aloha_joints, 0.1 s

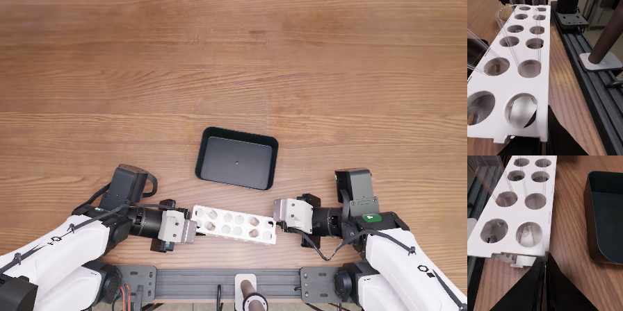R joints 7 63 11 -23 -52 -70, 127 -96 57, 6 81 -59, 100 -7 0, 4. L joints -17 74 10 -8 59 69, 103 63 52, -12 -86 -49, -99 12 2, 4. Camera 60 -4 785, 28 -1 -96, 1 -100 1
[-0.304, 1.290, 0.168, -0.137, 1.026, 1.200, 0.04, 0.119, 1.092, 0.191, -0.393, -0.910, -1.228, 0.04]

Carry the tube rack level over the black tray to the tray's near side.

[-0.314, 1.363, 0.158, -0.068, 1.043, 1.258, 0.00, 0.123, 1.186, 0.166, -0.288, -0.930, -1.272, 0.00]
